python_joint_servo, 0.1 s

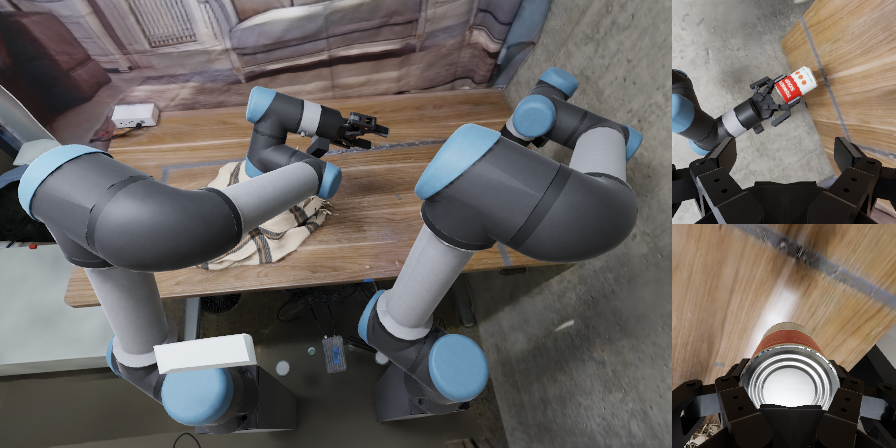R joints -221 -75 98 -95 -82 22, 480 -451 171, -14 30 -94, -90 -43 0, 63. L joints -213 -69 106 -175 -143 146, 506 -152 320, -5 -92 -40, 38 35 -86, 85. Camera -86 -14 967, 49 -3 -87, -8 -100 -1
right.servo_j([-3.865, -1.300, 1.705, -1.660, -1.438, 0.377])
right.gripper.move(0.063)
left.servo_j([-3.718, -1.207, 1.849, -3.062, -2.494, 2.554])
left.gripper.move(0.085)

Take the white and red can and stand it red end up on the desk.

right.servo_j([-3.855, -1.380, 2.011, -2.198, -1.565, 0.419])
right.gripper.move(0.023)
